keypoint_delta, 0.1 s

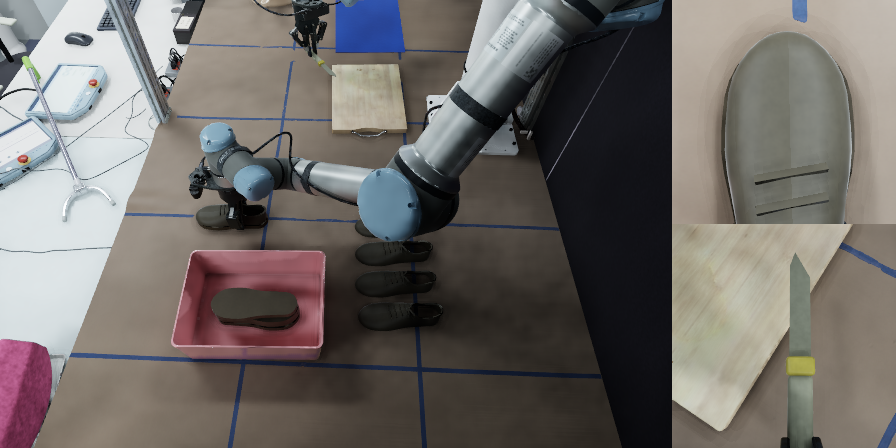R -85 933 1361, 13 97 -22, -86 0 -51, 17. L -264 1019 732, 0 100 0, 5 0 100, 63. Camera 1031, 0 82 57, 100 1 0

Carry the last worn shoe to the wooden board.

R500500500485500492514500509 L504481498498499460502499539
